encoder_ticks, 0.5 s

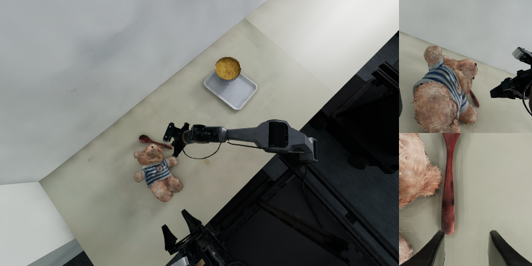R joints 44 131 -103 4 31 12, 436 86 68, 40 38 -84, 47 -86 -17, 32. L joints -1 -3 -1 -23 14 -3, 186 273 217, 98 -11 -13, -5 -91 42, 99. Camera 259 83 826, 16 -15 -98, -69 -73 0
2546,3543,873,2091,2398,2180,32,2037,2018,2039,1783,2203,2016,99

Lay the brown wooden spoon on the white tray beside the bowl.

2559,3561,839,2100,2395,2194,33,2037,2018,2039,1783,2203,2016,99
